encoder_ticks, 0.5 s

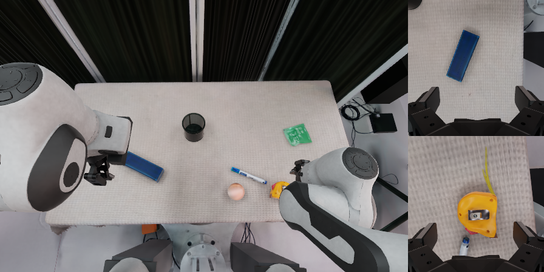R joints -4 -17 -2 -171 -2 154 48, 317 -279 106, 0 0 -100, -99 12 0, 85. L joints 0 -40 1 -153 1 113 45, 334 255 307, 0 0 -100, -100 0 0, 85. Camera 199 35 847, 36 -1 -93, 4 -100 3
2006,1860,2022,106,2029,3800,2593,85,2046,1594,2059,305,2058,3338,2565,85

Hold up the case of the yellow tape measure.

2011,1987,2023,102,2036,3933,2600,85,2046,1594,2059,305,2058,3338,2565,85
